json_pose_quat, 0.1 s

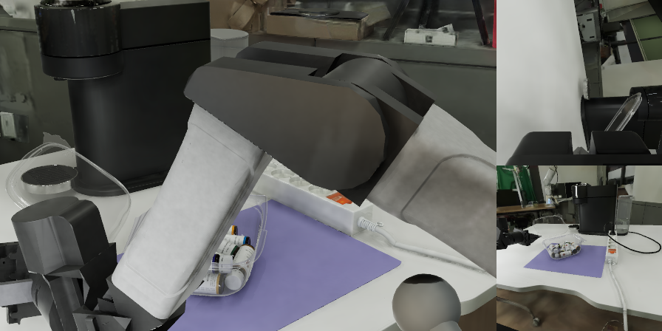R 596 167 64, 98 -11 -19, 17 -17 97, 0. Camera -28 394 421, 74 -57 -37, -61 -79 0
{"arm": {"position": [0.596, 0.167, 0.064], "rotation": [0.443, 0.613, 0.468, 0.458], "gripper": 0.000}}

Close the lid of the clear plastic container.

{"arm": {"position": [0.582, 0.162, 0.097], "rotation": [0.473, 0.587, 0.470, 0.458]}}
